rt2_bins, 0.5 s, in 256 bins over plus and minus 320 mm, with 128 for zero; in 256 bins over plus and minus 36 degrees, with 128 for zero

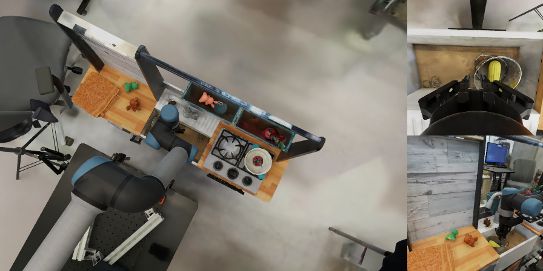R 695 115 125, -13 -1 -99, -5 100 0, 26. Camera 595 -127 1615, 10 6 -99, 48 -88 0

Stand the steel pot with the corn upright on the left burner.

0 128 128 126 128 128 128 176
